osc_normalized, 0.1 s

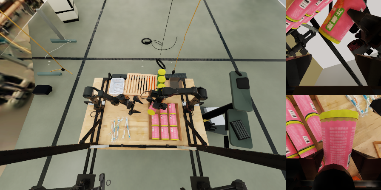R -17 -98 143, -25 29 -92, 46 88 15, 68. L -47 22 186, -37 -93 0, 77 -30 56, 80. Camera -287 -8 1014, 40 2 -91, 1 -100 -1

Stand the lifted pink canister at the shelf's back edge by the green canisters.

[-0.011, 0.001, 0.008, 0.031, 0.025, -0.043, -0.44, -0.001, -0.021, -0.002, -0.006, -0.010, -0.008, -1.00]
